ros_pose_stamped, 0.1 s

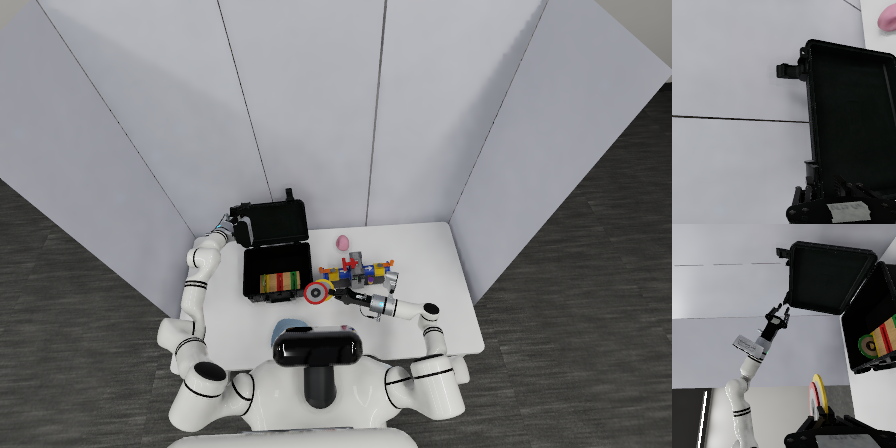R 336 -27 283, 29 96 0, 1 0 -100, 3. L 648 296 332, 86 -14 -50, -51 -5 -86, 29. Camera -125 -44 1376, 56 -1 -83, -4 -100 -2
right_pose: {position: {x: 0.3363, y: -0.0268, z: 0.2829}, orientation: {x: -0.699, y: 0.101, z: -0.105, w: 0.700}}
right_gripper: {position: 0.0030}
left_pose: {position: {x: 0.6475, y: 0.2958, z: 0.3318}, orientation: {x: -0.604, y: 0.619, z: -0.404, w: 0.298}}
left_gripper: {position: 0.0291}

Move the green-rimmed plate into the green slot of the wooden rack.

right_pose: {position: {x: 0.3363, y: -0.0268, z: 0.2830}, orientation: {x: -0.699, y: 0.100, z: -0.105, w: 0.700}}
right_gripper: {position: 0.0000}
left_pose: {position: {x: 0.6451, y: 0.2975, z: 0.3327}, orientation: {x: -0.604, y: 0.618, z: -0.404, w: 0.299}}
left_gripper: {position: 0.0299}
